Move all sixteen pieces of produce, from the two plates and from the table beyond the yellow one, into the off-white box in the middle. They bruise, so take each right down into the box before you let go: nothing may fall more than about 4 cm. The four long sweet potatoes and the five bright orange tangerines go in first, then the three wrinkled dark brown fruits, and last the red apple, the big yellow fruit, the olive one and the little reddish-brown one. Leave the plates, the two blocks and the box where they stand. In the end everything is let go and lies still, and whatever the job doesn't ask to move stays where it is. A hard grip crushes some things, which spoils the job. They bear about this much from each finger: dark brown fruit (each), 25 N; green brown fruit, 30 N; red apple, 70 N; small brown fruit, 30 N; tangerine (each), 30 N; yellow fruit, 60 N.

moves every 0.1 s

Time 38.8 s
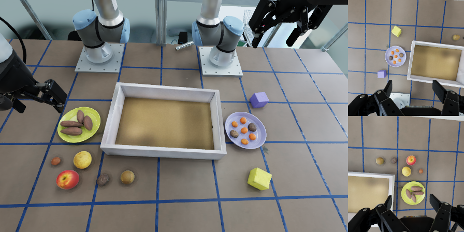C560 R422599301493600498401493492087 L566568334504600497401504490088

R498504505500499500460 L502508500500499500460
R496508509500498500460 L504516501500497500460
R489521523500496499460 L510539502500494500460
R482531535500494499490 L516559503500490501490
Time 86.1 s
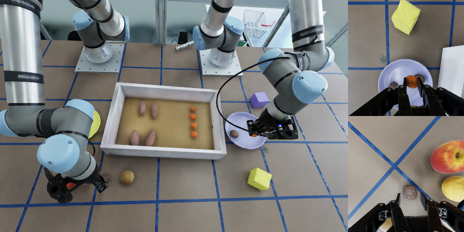C560 R442673271499600499428500569050 L593653316501600500400501496027

R500524502 L421455495500503500500
R500519502 L402468495500504500500
R500514502 L390480494500504500500
R500510502501499500486 L384496494500504500500
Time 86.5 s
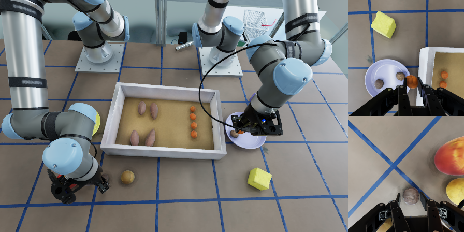C560 R442677271499600500427500569050 L572645314500600500400500499027

R500507502501500500486 L382510494500503500500
R500505502501500500486 L393535495
R500504502 L404555496500502500500
R500495502501500500494 L427570497
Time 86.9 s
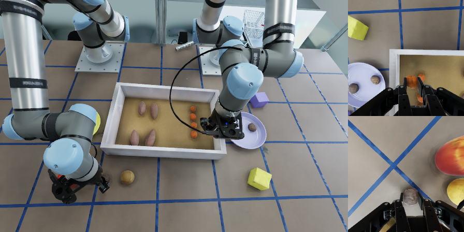C560 R442677271499600500427500568036 L546651312500600500400500501027

R500485502 L447578499
R500466501 L467575500
R500447500 L481570502
R500445499 L490555502
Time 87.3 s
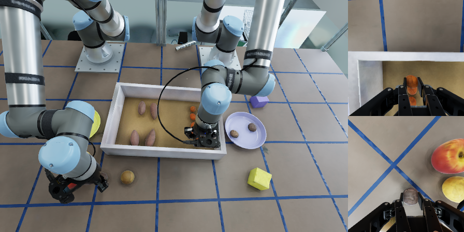C560 R442672271499600501427499568036 L536668311500600499400500502027

R500450499 L495542502
R500463499 L497527502501501500514
R500474499 L498517502501501500515
R500484499 L499510502501501500514
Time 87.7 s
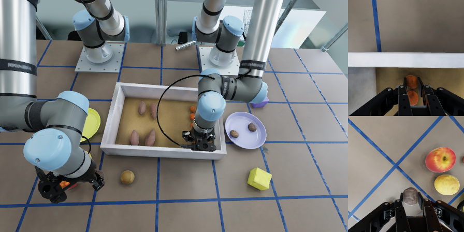C560 R442663271499600501427499568036 L536675311500600499400500502031

R500490499 L499506502500501500515
R500493499 L499504502500500500507
R500495499 L499503502
R500496499 L499502502
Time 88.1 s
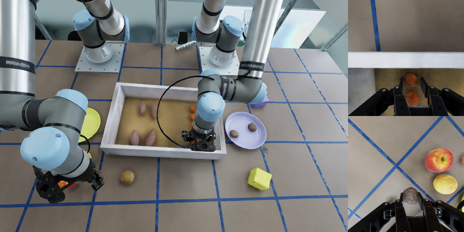C560 R442661271499600501427499568036 L536676311500600499400500502042

R500498500
hold
hold
hold
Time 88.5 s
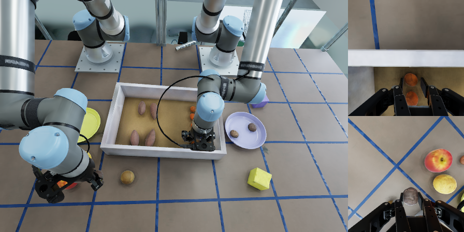C560 R442660271499600500427499568036 L535677312500600500400500502042

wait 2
R500494501500498500500 L500491499
R500487501500495500500 L500483499
R506471512500490500500 L503459500
R511457523500485500500 L505437500
R521454546500479500500 L521419505500503500500
